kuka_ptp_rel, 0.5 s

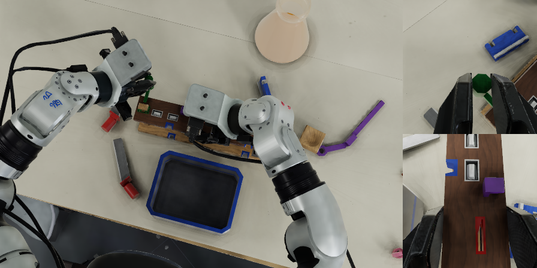R joints -72 -31 50 29 22 29 64, 338 22 75, 3 71 -71, 100 -3 2, 44. L joints -65 59 -40 4 -57 56 -20, 382 109 112, 48 -52 -71, -74 -68 0, 14. Camera 102 -44 918, 25 6 -97, 22 -98 0

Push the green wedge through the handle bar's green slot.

R: GRIP(0.0)
L: PTP_REL {A1 1.04, A2 0.64, A3 0.80, A4 -1.80, A5 -1.01, A6 0.53, A7 1.18}
L: GRIP(0.0)
